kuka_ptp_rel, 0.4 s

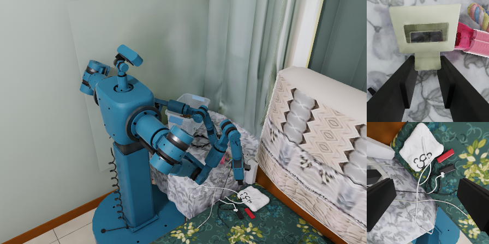R joints 134 -108 92 115 -29 -142 -153, 385 -418 169, 25 -1 -97, -66 -73 -16, 72. L joints 30 115 -18 -36 -42 67 -25, 570 -42 30, 28 -20 -94, -58 -81 0, 23. Camera -543 -1209 1314, 48 67 -56, 81 -59 0

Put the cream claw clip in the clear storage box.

L: PTP_REL {A1 -6.86, A2 -4.47, A3 0.73, A4 -11.14, A5 -7.32, A6 8.24, A7 -0.04}
L: GRIP(0.0)
